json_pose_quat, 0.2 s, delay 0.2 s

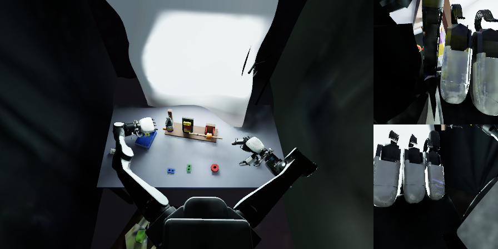R 350 -213 159, -23 91 -33, -90 -33 -28, 94, tips 37 138 74, 41 13 82, 22 79 11, 36 77 -2, 48 77 -19. L 512 347 40, -7 -4 -100, 48 -88 0, 24, tips 20 -97 80, 21 -46 81, 16 -73 18, 32 -72 8, 49 -71 -4. Camera -127 50 1248, 51 3 -86, 6 -100 0
{"right": {"position": [0.350, -0.213, 0.159], "rotation": [0.419, -0.711, 0.400, 0.398], "gripper": 0.094, "thumb": [0.037, 0.138, 0.074], "index": [0.041, 0.013, 0.082], "middle": [0.022, 0.079, 0.011], "ring": [0.036, 0.077, -0.002], "little": [0.048, 0.077, -0.019]}, "left": {"position": [0.512, 0.347, 0.040], "rotation": [0.011, 0.968, 0.246, -0.039], "gripper": 0.024, "thumb": [0.020, -0.097, 0.080], "index": [0.021, -0.046, 0.081], "middle": [0.016, -0.073, 0.018], "ring": [0.032, -0.072, 0.008], "little": [0.049, -0.071, -0.004]}}

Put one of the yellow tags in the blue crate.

{"left": {"position": [0.512, 0.346, 0.032], "rotation": [0.010, 0.969, 0.245, -0.037], "gripper": 0.016, "index": [0.021, -0.046, 0.082]}}
